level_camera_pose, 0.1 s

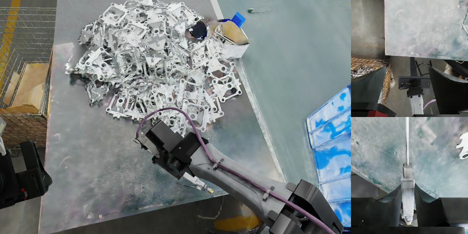R 3 699 159, -23 96 15, 55 1 83, 23. L -311 458 70, -13 88 45, 96 0 28, 87. Camera 763, 0 90 44, 100 0 0
R501675290477596515555501583023 L422615268487588545596500528087

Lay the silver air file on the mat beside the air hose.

R499670291473595518556500583000
